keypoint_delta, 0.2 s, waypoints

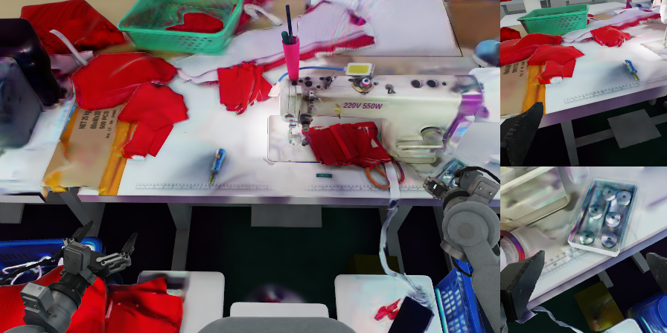R 470 910 544, 29 70 65, 87 9 -48, 87. L -309 835 411, 28 28 92, 96 -2 -29, 100. Camera 990, -2 83 56, 100 2 0

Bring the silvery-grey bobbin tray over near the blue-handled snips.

R510503531514513493511508470
